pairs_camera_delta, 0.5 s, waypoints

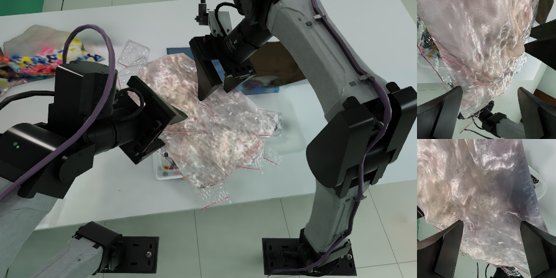R 13 -108 585, -56 35 75, 69 -30 66, 77. L -78 -21 518, 39 -25 88, 61 -65 -46, 76. Camera 701, 0 -42 -91

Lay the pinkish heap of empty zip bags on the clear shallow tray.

R: position x=-20 y=+24 z=+41 rotation rx=-2.4 ry=-0.7 rz=+0.7 grip=-2 | L: position x=-13 y=+0 z=+61 rotation rx=+1.5 ry=-3.1 rz=-2.8 grip=-1
